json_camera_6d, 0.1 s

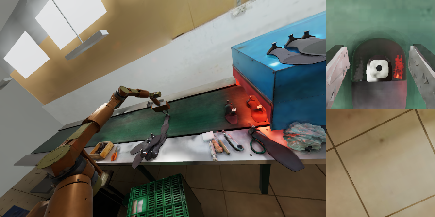R 811 660 246, 57 52 64, 71 7 -70, 84. L 27 39 1140, 46 51 73, 89 -22 -40, 35. Base. Head 45 40. Camera 617, -40 -78 -47
{"right": {"position": [0.811, 0.660, 0.246], "rotation": [0.410, -0.851, 0.329, 0.712, 0.073, -0.699], "gripper": 0.084}, "left": {"position": [0.027, 0.039, 1.140], "rotation": [0.038, -0.832, 0.553, 0.889, -0.224, -0.399], "gripper": 0.035}, "base": [0.000, 0.000, 0.000], "head": [0.787, 0.696]}

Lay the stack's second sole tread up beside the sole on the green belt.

{"right": {"position": [0.811, 0.660, 0.247], "rotation": [0.409, -0.851, 0.329, 0.712, 0.072, -0.698], "gripper": 0.084}, "left": {"position": [0.026, 0.042, 1.138], "rotation": [0.040, -0.830, 0.556, 0.890, -0.224, -0.398], "gripper": 0.035}, "base": [0.000, 0.000, 0.000], "head": [0.786, 0.697]}
